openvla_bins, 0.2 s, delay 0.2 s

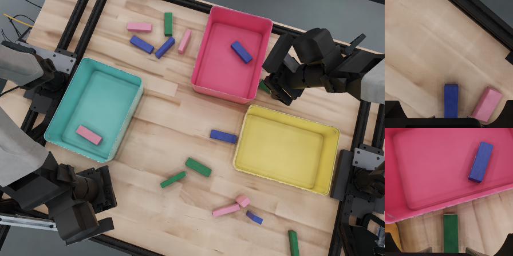R 248 -109 704, -40 -9 91, 53 -84 15, 50. L -246 132 649, 6 33 94, -94 33 -5, 48. Camera 710, 0 -17 -99

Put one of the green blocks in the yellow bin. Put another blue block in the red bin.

128 128 131 127 128 128 171 128 129 131 129 128 129 170
